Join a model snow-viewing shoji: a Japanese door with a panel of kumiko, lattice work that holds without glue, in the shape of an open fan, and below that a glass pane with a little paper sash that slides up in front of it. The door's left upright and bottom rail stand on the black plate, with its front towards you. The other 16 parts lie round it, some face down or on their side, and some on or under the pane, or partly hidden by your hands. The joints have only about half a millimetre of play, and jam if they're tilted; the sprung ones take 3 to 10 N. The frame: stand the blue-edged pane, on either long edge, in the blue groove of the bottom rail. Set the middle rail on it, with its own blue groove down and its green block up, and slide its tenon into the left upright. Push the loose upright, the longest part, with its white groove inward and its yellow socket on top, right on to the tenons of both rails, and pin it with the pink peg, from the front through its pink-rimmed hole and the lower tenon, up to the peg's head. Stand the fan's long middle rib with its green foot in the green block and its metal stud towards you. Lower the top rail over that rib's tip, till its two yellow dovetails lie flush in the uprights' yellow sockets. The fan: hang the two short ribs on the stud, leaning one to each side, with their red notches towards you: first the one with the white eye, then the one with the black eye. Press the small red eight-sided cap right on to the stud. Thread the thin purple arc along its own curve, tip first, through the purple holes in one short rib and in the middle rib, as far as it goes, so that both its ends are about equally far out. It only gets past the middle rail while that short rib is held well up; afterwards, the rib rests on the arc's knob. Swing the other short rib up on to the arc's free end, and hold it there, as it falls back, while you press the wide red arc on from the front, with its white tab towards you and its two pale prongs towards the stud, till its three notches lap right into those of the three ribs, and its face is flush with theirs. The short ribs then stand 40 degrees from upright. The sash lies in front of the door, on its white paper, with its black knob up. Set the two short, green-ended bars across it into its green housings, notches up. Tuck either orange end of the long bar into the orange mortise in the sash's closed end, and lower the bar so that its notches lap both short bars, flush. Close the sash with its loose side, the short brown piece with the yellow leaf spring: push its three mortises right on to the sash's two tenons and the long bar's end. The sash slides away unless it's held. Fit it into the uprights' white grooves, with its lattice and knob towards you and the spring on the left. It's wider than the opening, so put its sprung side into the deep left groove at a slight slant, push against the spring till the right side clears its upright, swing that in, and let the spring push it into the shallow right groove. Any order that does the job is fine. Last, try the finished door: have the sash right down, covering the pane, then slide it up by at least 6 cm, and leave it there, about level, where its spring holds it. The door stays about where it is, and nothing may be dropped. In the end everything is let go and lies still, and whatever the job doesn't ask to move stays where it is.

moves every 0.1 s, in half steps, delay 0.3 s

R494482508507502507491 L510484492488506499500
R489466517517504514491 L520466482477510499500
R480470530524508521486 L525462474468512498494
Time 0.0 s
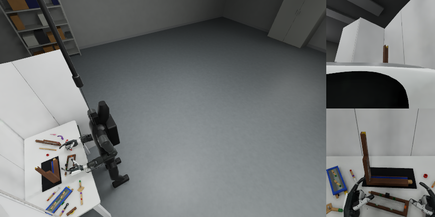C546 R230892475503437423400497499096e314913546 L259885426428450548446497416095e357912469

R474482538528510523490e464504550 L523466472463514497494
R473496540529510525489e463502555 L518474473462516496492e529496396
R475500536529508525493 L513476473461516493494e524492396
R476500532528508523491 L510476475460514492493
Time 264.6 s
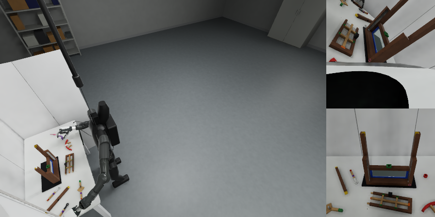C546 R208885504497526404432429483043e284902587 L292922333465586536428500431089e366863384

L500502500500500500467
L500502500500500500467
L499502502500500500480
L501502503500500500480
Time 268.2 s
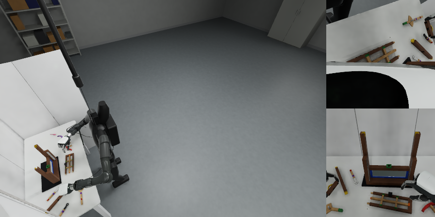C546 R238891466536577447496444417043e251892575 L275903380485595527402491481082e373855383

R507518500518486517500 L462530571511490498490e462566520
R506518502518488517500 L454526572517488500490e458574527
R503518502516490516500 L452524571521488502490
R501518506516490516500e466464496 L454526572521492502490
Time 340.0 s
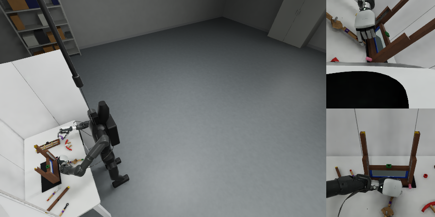C546 R209885505497526404432429482043e285901588 L220919443431571485478500598011e307862401

L502518504502502494493
L503520502502502494493
L503522502502502494493
L505516503e490496508
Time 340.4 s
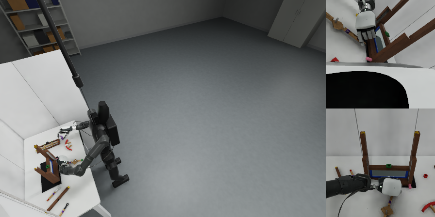C546 R209885505497526404432429482044e285901588 L219920442431571486479499598011e306862402

L505514503e493494503
L502506501
L502504501
L503506502
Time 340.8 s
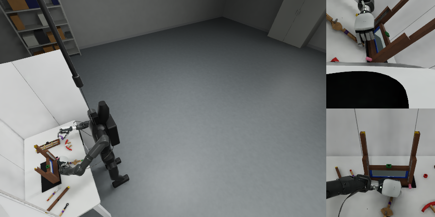C546 R209885505497526404432429482044e285901588 L219923442433573487480498598011e305863403

L502506501
L503504502
L502504501
hold
L502502501500500500514
L500502500500500500505
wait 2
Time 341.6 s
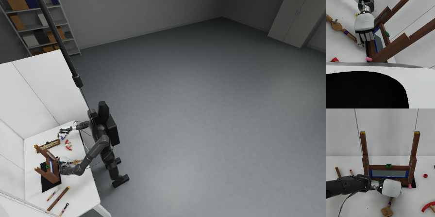C546 R209885505497526404432429482044e285901588 L219923442433573487480499598011e304862403

hold
hold
L503498499500500500516
L504496498500498500516
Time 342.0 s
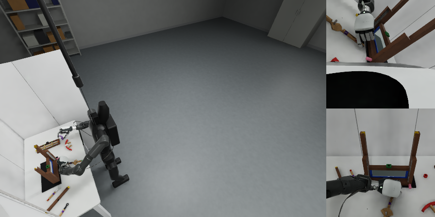C546 R209885505497526404432429482044e285901588 L219923442433573487480499598011e304862403

L502496497500498500510
L501496496500500500505
L509490497
L517482497
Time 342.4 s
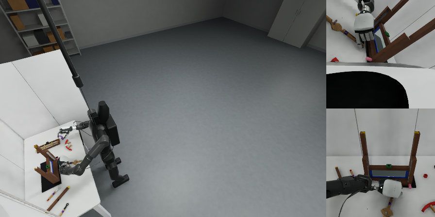C546 R209885505497526404432429482044e285901588 L220923444433573488480498598020e304862403

L530468498
L537456499
L527466496
L511480491e508478484
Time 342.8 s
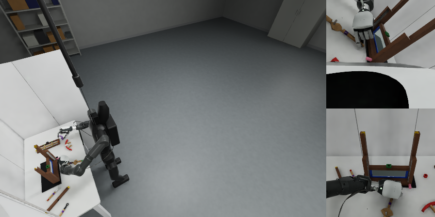C546 R209885505497526404432429482044e285901588 L223921445433574488481499598021e306861401

L502494489e499486494
L497494493
L495490497
L495492497
